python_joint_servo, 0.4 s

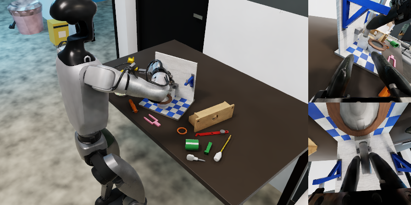R joints -64 -33 58 6 -82 -37 43, 377 -19 109, 65 26 -71, -38 93 0, 22. L joints -9 41 -20 7 -44 8 -32, 311 80 61, 62 -75 -23, -67 -66 33, 40. Camera -293 -829 783, 47 65 -60, 81 -58 0
right.servo_j([-1.110, -0.577, 1.010, 0.106, -1.428, -0.653, 0.743])
right.gripper.move(0.022)
left.servo_j([-0.151, 0.723, -0.355, 0.116, -0.773, 0.138, -0.556])
left.gripper.move(0.040)

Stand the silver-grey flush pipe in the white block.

right.servo_j([-1.060, -0.580, 1.022, 0.081, -1.491, -0.593, 0.716])
right.gripper.move(0.000)
